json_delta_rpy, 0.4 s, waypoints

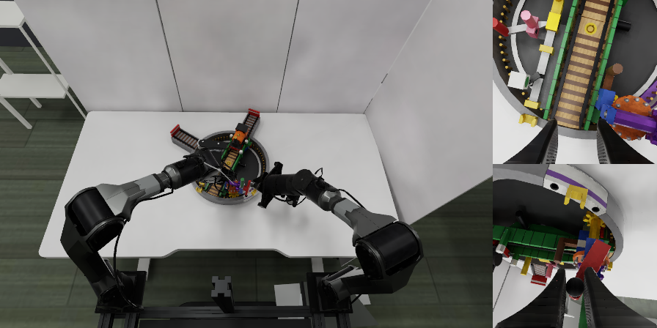R 290 -87 135, 37 54 -76, -91 37 -17, 13. L 312 45 142, 34 -4 -94, -11 -99 0, 28. Camera -106 -36 939, 51 -2 -86, 1 -100 3

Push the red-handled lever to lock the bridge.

{"right": {"grip": 0.08}, "left": {"position": {"x": -11.4, "y": -6.5, "z": -2.6}, "rotation": {"roll": 0.7, "pitch": 0.5, "yaw": -0.8}, "grip": 0.29}}
